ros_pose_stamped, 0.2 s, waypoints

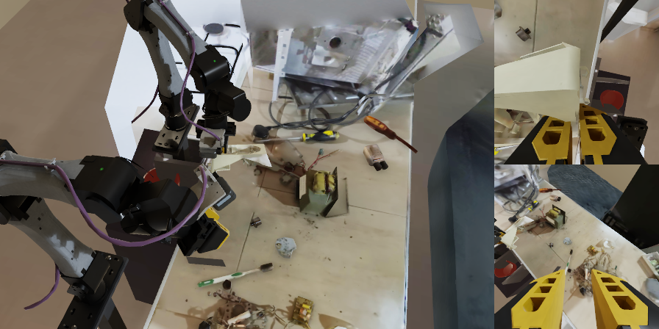R 293 -210 320, 56 48 -67, 70 -71 7, 31. L 179 119 114, 6 -32 -95, -98 -18 0, 5. Camera 452 -639 1040, -15 62 -77, 97 25 1
right_pose: {position: {x: 0.2931, y: -0.2105, z: 0.3203}, orientation: {x: -0.841, y: -0.357, z: -0.388, w: 0.123}}
right_gripper: {position: 0.0305}
left_pose: {position: {x: 0.1794, y: 0.1186, z: 0.1140}, orientation: {x: 0.758, y: -0.631, z: 0.127, w: 0.106}}
left_gripper: {position: 0.0048}

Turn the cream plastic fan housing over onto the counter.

right_pose: {position: {x: 0.2945, y: -0.1748, z: 0.3342}, orientation: {x: -0.753, y: -0.463, z: -0.441, w: 0.156}}
right_gripper: {position: 0.0297}
left_pose: {position: {x: 0.1967, y: 0.0975, z: 0.1414}, orientation: {x: 0.678, y: -0.676, z: 0.260, w: 0.128}}
left_gripper: {position: 0.0000}
